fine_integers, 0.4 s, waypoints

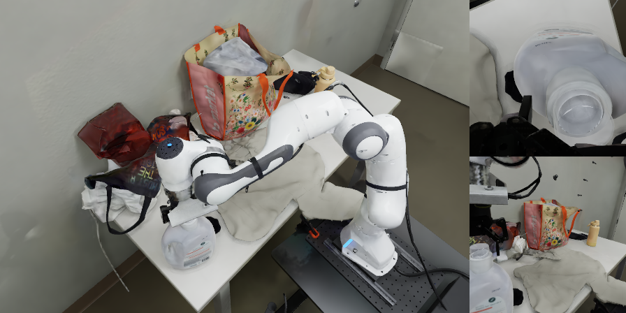R 359 542 271, -2 -1 -100, 26 97 -2, 88. Camera -152 770 1218, 50 -41 -76, -64 -77 0
35935,54238,27115,-4124,-30973,270,8759

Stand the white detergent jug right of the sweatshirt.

36409,53880,26284,-4241,-31110,-19,8820
